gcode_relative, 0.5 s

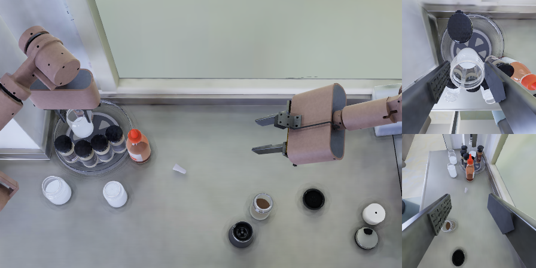R 455 -115 264, 10 70 -70, 99 -14 1, 58. L 547 316 154, -1 0 -100, 0 -100 0, 52. Camera 65 11 1230, 38 0 -93, 1 -100 0

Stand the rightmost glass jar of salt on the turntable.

T1 G91 G1 X0.0 Y0.0 Z0.0 A0.0 B0.0 C0.0 S57.6
T2 G91 G1 X0.3 Y-1.3 Z-29.3 A-0.1 B-0.2 C0.0 S10.4
